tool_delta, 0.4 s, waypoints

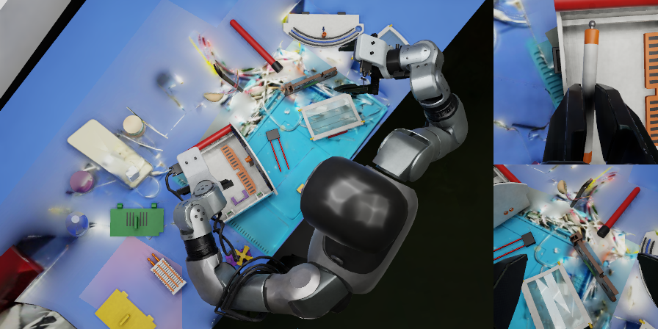R 196 1011 384, -79 60 11, 16 4 99, 82. L -97 1135 172, -15 91 38, 90 -4 44, 9. Camera 1206, 0 98 18, 100 0 0

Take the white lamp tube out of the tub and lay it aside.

R500500500500500500500 L496447491500501497491
